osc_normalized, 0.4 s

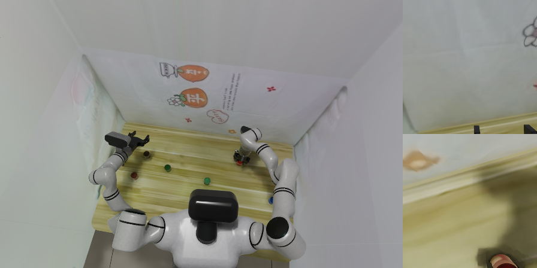R 398 -175 30, 0 1 -100, -35 -94 -1, 34. L 425 337 238, 80 -19 -57, -25 -97 -2, 64. Camera -45 16 1280, 43 2 -90, 6 -100 0

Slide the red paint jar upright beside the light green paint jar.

[-0.069, 0.076, 0.018, -0.001, -0.007, 0.288, 0.14, 0.000, 0.000, 0.000, 0.000, 0.000, 0.000, -1.00]
